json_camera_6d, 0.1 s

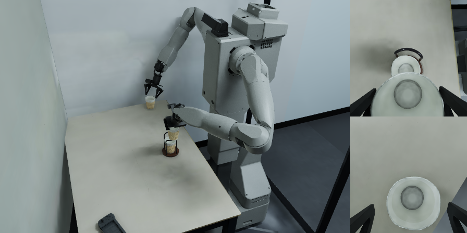R -174 -157 2368, -32 95 7, -82 -31 47, 88. L -13 56 1852, -19 38 91, 95 -18 27, 71. Camera 1315, 0 -83 -56
{"right": {"position": [-0.174, -0.157, 2.368], "rotation": [-0.472, -0.089, -0.877, -0.823, -0.312, 0.475], "gripper": 0.088}, "left": {"position": [-0.013, 0.056, 1.852], "rotation": [-0.266, -0.907, 0.326, 0.946, -0.180, 0.269], "gripper": 0.071}}

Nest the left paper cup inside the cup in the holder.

{"right": {"position": [-0.176, -0.145, 2.369], "rotation": [-0.473, -0.085, -0.877, -0.820, -0.321, 0.473], "gripper": 0.090}, "left": {"position": [-0.022, 0.041, 1.883], "rotation": [-0.244, -0.912, 0.331, 0.955, -0.166, 0.246], "gripper": 0.068}}
